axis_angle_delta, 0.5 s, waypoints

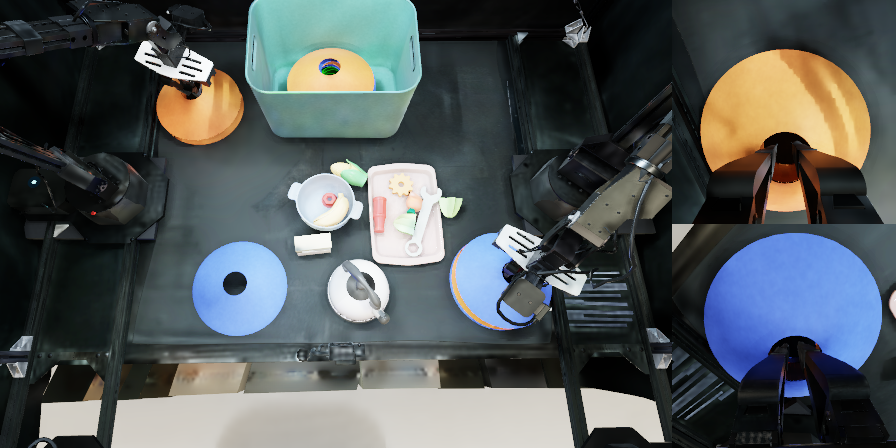R -184 -321 68, -12 9 -99, 62 78 0, 7. L 227 318 67, 13 -4 -99, -33 -94 0, 11. Camera -318 18 814, 31 -1 -95, -1 -100 1

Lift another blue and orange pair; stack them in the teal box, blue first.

right position: 2.7 2.1 9.9; rotation: -0.01 0.03 -1.00 11.0; gripper: 4.5
left position: 0.4 -1.1 10.9; rotation: 0.02 -0.02 -1.00 6.1; gripper: 4.5
